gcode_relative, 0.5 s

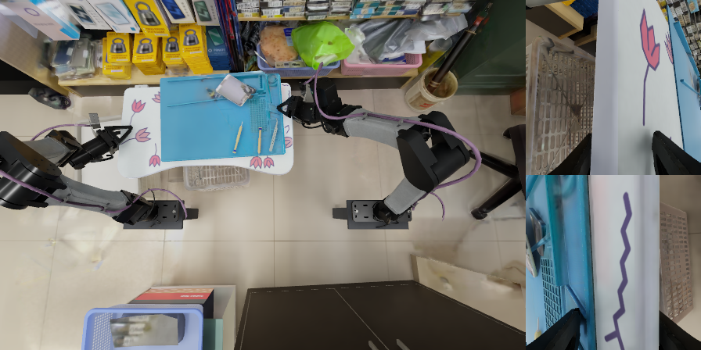R 350 -68 540, 34 71 -62, -1 -65 -76, 44. L 282 482 527, 67 -62 -42, 5 -52 85, 36. Camera 0 -1 1296, 16 1 -99, 0 -100 -1

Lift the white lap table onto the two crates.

T1 G91 G1 X-3.0 Y60.1 Z1.5 A0.0 B-0.7 C1.2 S0.4
T2 G91 G1 X-11.0 Y56.3 Z4.5 A-1.0 B-1.1 C3.6 S0.0
